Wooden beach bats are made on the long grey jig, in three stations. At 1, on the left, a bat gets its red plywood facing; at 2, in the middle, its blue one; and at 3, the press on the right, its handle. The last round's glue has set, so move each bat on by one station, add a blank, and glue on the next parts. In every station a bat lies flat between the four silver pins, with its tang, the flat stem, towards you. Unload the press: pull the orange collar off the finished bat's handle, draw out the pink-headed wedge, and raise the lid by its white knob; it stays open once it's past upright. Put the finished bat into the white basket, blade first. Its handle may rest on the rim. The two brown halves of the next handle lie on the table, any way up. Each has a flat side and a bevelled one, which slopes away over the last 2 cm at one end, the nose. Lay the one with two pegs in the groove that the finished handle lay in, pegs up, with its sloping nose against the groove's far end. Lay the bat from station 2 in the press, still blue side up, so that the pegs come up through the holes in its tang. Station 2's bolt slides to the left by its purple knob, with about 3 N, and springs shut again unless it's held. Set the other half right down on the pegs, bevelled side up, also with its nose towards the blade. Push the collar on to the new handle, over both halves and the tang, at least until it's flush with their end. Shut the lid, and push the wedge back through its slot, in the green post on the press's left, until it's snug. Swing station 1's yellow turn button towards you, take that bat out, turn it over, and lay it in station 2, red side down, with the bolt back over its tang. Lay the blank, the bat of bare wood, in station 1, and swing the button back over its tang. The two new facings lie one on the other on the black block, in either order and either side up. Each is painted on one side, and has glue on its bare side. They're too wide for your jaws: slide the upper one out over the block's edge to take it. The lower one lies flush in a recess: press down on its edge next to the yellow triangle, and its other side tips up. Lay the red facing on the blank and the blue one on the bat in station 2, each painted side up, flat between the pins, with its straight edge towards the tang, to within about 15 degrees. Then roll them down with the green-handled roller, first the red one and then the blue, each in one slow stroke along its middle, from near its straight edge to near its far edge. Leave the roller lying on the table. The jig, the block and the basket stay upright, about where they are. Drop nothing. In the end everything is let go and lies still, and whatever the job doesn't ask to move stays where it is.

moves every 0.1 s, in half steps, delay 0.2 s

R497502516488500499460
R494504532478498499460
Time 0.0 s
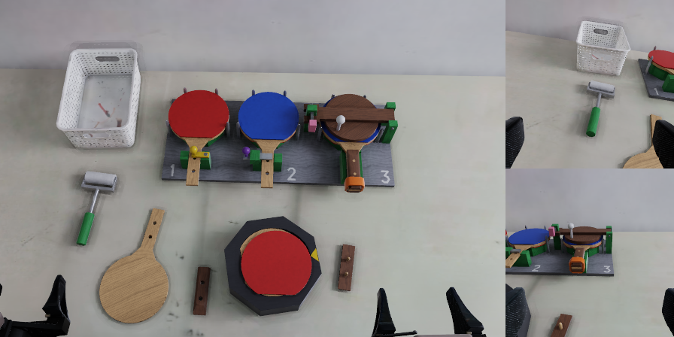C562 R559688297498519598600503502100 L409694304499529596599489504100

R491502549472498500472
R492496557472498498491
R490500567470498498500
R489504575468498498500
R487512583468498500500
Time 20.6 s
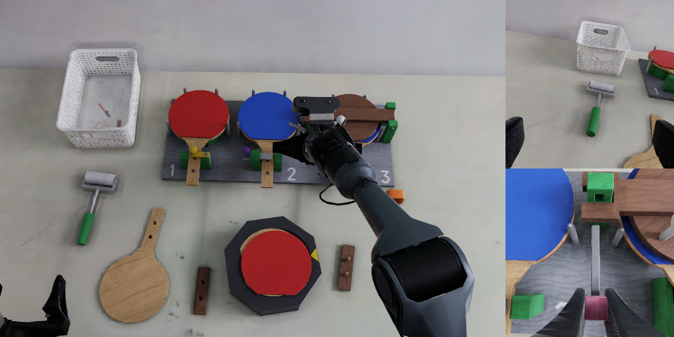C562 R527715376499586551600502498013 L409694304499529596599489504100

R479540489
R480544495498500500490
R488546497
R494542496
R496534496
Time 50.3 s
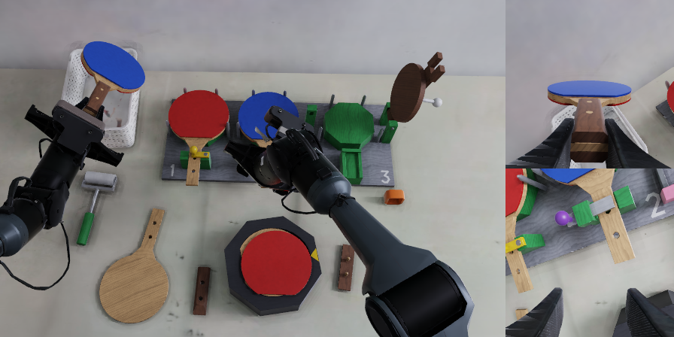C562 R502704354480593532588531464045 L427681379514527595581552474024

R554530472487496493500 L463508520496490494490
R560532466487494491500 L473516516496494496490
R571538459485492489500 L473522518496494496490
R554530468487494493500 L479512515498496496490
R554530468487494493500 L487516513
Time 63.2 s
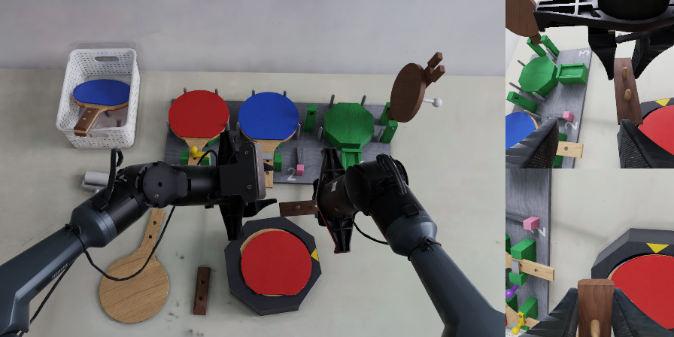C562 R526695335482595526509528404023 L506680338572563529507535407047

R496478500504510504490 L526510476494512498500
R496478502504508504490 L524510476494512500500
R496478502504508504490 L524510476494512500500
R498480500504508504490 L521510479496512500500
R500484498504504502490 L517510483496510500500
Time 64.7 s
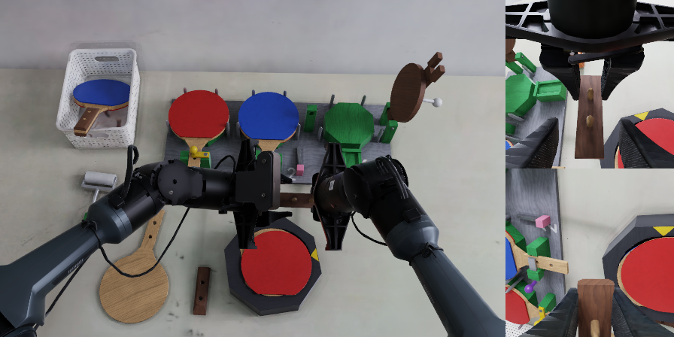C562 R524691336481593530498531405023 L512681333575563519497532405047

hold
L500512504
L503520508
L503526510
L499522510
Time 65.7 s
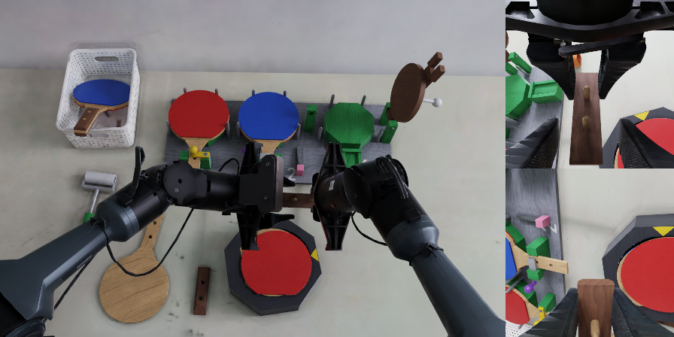C562 R524691336481593530498531405023 L514685333576563517495531405047

L497516512
L495512508
L495508508
L495506508
L495506508
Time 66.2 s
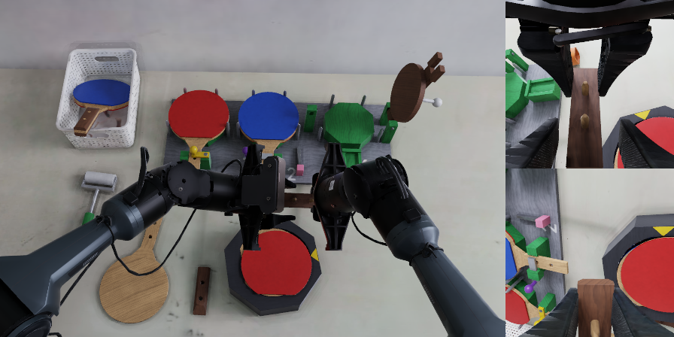C562 R524691336481593530498531405023 L514688334575564516495531405047

L494506506
L494504506
L494504504
L496502504
L496500502
hold
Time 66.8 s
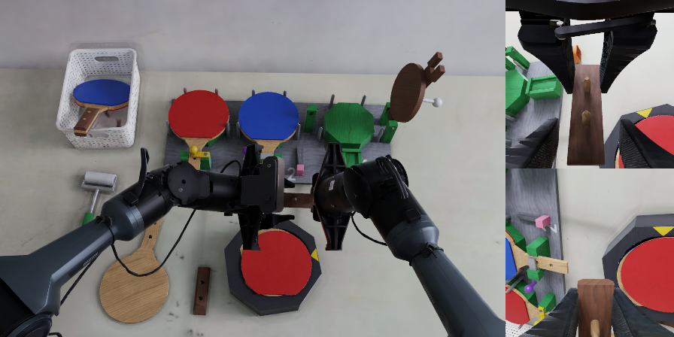C562 R524691336481593530498531405023 L514688335575564517496531405047

hold
hold
L500498500500500500460
L500498500500500500460
L500498500500500500466
L502498498500500500477
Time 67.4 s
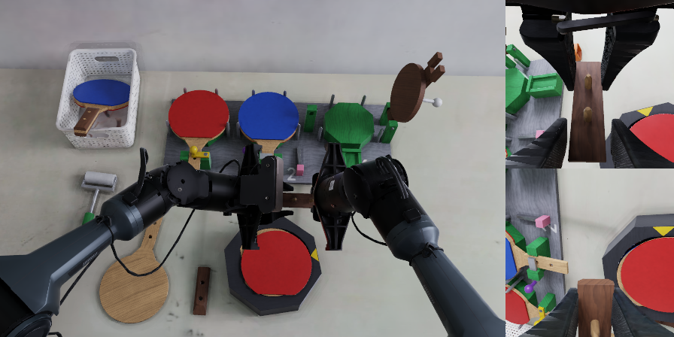C562 R524691335481593530498531405023 L514689335575564518496531405029

L502498498500500500477
L500498500500500500477
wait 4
R498500500500500500523
R498500500500500500523
R500500500500500500519
hold
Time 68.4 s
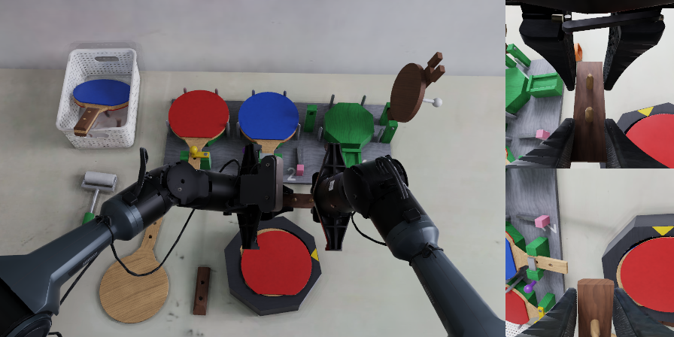C562 R524691335481593530498531405034 L514689335575564518497530405023

hold
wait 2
R511484491502496498500
R525464484504490496500
R525462478509478491500
R523470478511468487500
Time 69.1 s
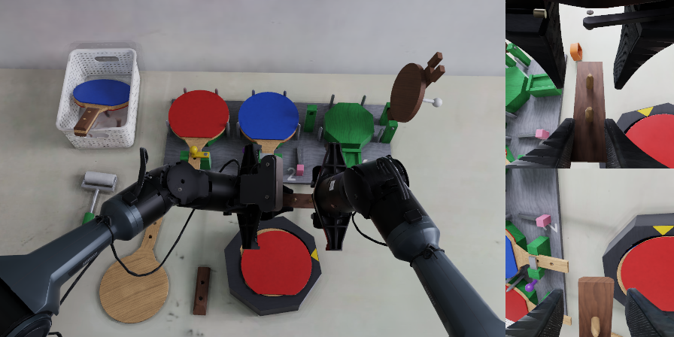C562 R525689335481593531499532405045 L513689335575564518497530405023

R515482481515460485500
R511492481515456483500
R511498479515454481500
R509496483517452481500
R507496484517452481500
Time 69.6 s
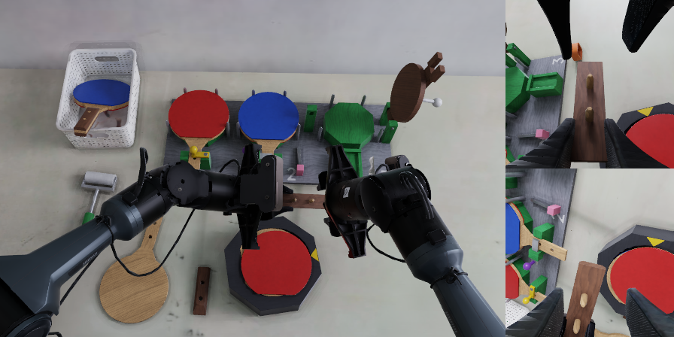C562 R527683331480591535523539411045 L513689335575564518497530405023

R505494484517452483500
R505496482517454483500
R503496482519454483500
R501496482519454483500
R499494482519452483500
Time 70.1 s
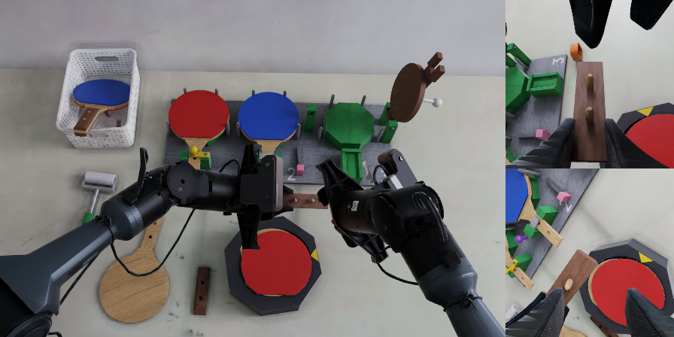C562 R529681327479590539554544428045 L513689335575564518497530405023

R497494482517452483500
R497494480517452483500
R497494480517454485500
R497496480519454485500
R497496480519454485500
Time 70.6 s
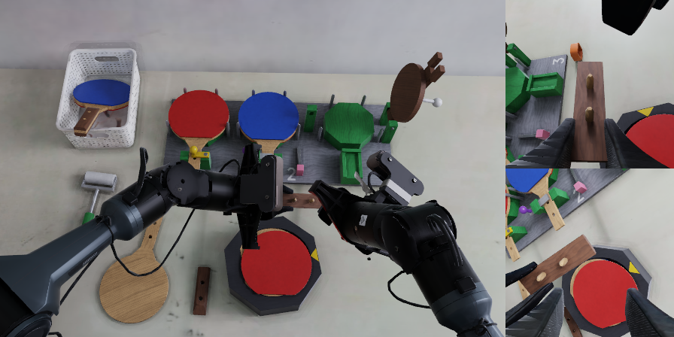C562 R530679323476587543578543455045 L514689335575564518497530405023

R497496482519454485500
R497494482519454485500
R497494480519454485500
R497496480519456485500
R497496480519456483500
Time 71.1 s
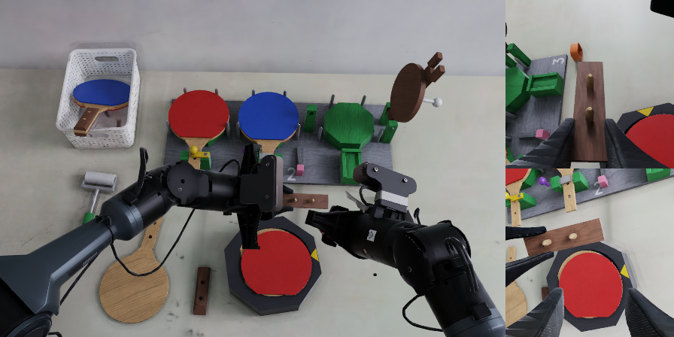C562 R529677319472585545592537488045 L514689335575564518497530405023

R497496480519456483500
R497496480521456483500
R495498478519456485500
R494500476519456485500
R494500476519456485500
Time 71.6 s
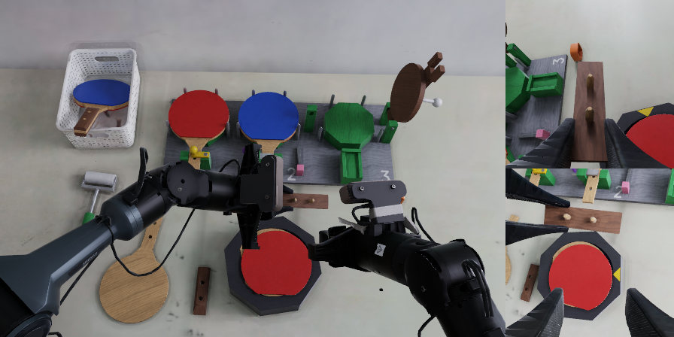C562 R529675314467582547594525522045 L514689335575564518497530405023

R494500476519456483500
R494500476519456483500 L502488470498512498490
R494502474517456483500 L502476444496524496490
R495504480511468489500 L502476446496522496490
R495504480511468489500 L502474434492526497490
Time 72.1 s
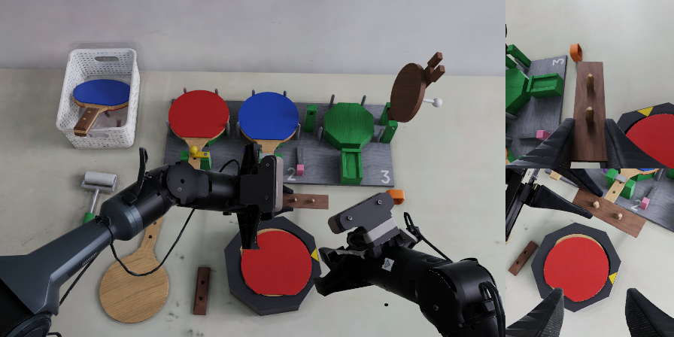C562 R528674310462579548585509552045 L514688334575564516495531405023

R495504478513466487500 L499476426492528497490
R495504482509474489500 L500484440492522497490
R495504480511472489500 L498482436492524497490
R495504480511472491500 L498482434492524497490
R495506480509472491500 L498484438492524497490
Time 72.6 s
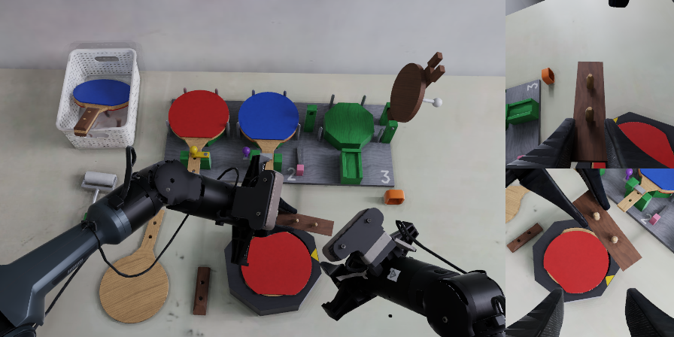C562 R528673307459578547572496569045 L514681323578562502479530407023

R495506482507474491500 L498486440492522497490
R495504486508478493500 L499490448492518497490
R495504486506482494500 L499490454492516499490
R495506488506484496500 L499492458494514498490
R495506490504488498500 L500494464494512498490
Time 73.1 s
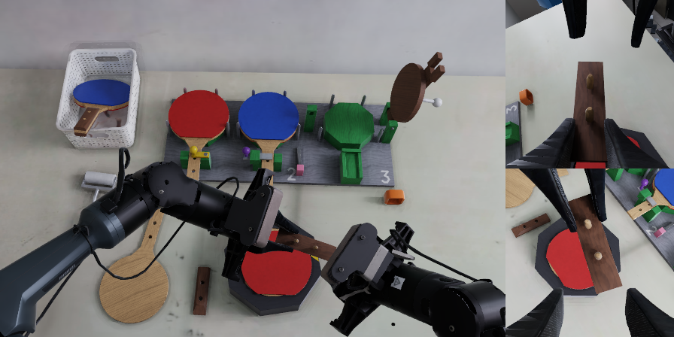C562 R527673304456577546559486580045 L513678313579561489466528410023

R495506490502488498500 L500494470496510498490
R495506492500492500500 L500496476494508498490
R495504488504484496500 L501498482494504498490
R493504484508478493500 L503498488
R493504482511474491500 L503498490
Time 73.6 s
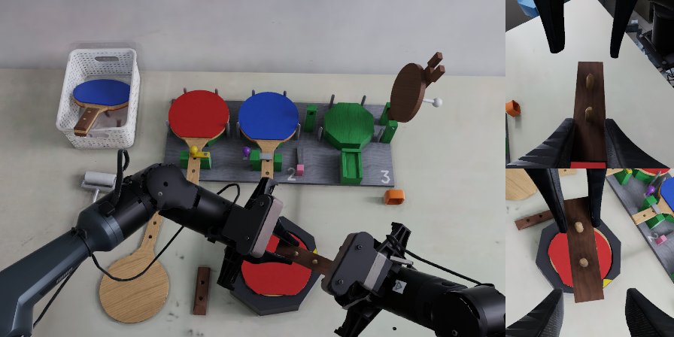C562 R527673302455577545552481583045 L513676309578560483460527412023

R495506486508480495500 L503500490
R495506490502490498500 L503500492
R496506494 L501500492
R496506496 L500502494
R498506496 L498502496
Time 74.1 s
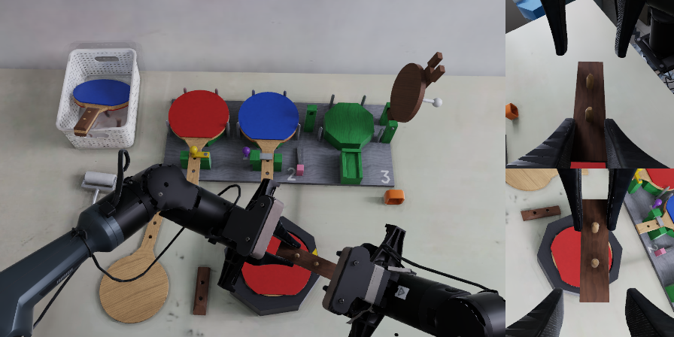C562 R527673300453576544540473588045 L513676308578559482460526412023

R498506498
R498504496
R496504496
R496502498
hold
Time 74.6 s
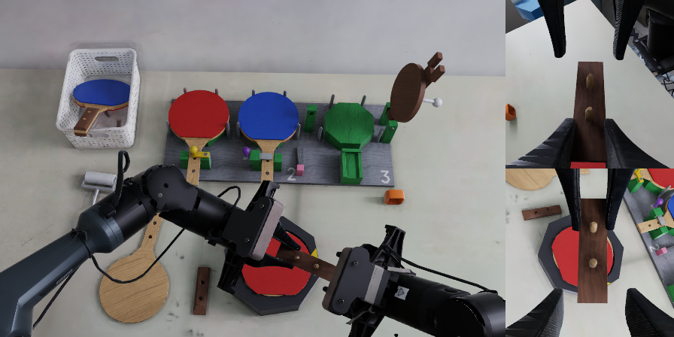C562 R527673300453577544540474588045 L513676307578559481460525412023

hold
hold
hold
R494506506
R489512513500500502500
R487514517
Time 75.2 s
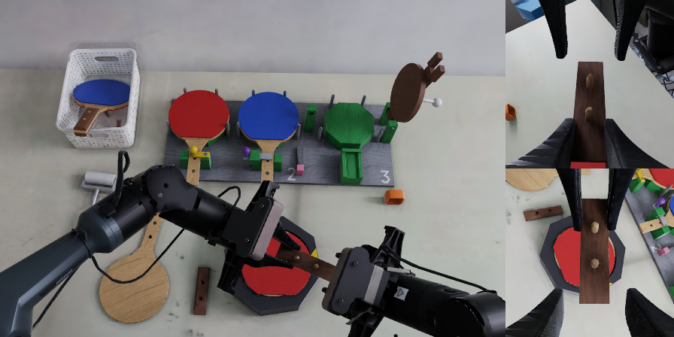C562 R526673300453577543540475588045 L513676307578559481460525412023

R491508515
R491510515
R491510515
R489514515500500502500
R489514515
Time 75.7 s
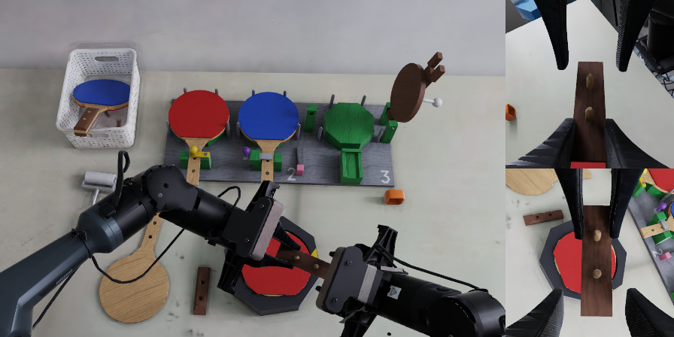C562 R524674301452576544540474588045 L513676307578559481460525412023

R491512513
R495508510
R497504508
R499504508
R501504508
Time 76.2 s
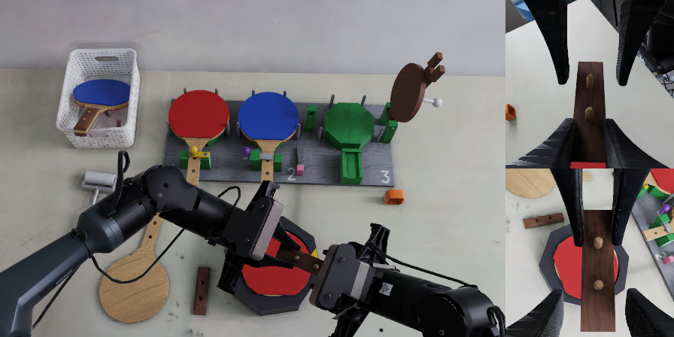C562 R522676302451575543540475588045 L513676307578559481460525412023

R501504508
R500502506
hold
hold
R500500500500500500460
